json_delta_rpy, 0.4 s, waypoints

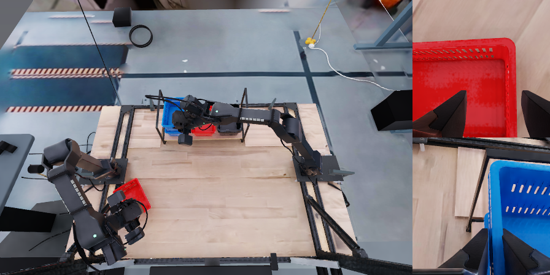R 154 150 186, 14 76 -64, 98 -2 18, 6. L -183 298 109, 36 -20 -91, -83 -51 -21, 34. Camera -258 14 916, 44 0 -90, -1 -100 -1

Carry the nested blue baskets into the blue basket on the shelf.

{"right": {"position": {"x": 7.6, "y": 4.2, "z": -1.1}, "rotation": {"roll": 0.0, "pitch": -0.2, "yaw": 0.1}, "grip": 0.00}, "left": {"position": {"x": -9.1, "y": 3.6, "z": -2.3}, "rotation": {"roll": -0.1, "pitch": 0.0, "yaw": 1.1}}}
